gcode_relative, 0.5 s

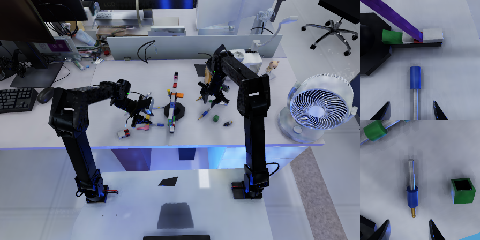R 387 -169 65, -18 18 -97, -72 -70 1, 35. L 323 107 55, -10 -70 -71, -99 15 -1, 38. Camera -195 -25 835, 54 0 -84, -3 -100 -1

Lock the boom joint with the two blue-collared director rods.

T1 G91 G1 X-7.3 Y7.3 Z-44.6 A0.5 B-0.1 C0.5 S31.7
T2 G91 G1 X-3.9 Y-28.6 Z-36.1 A-0.1 B0.0 C-0.2 S33.3
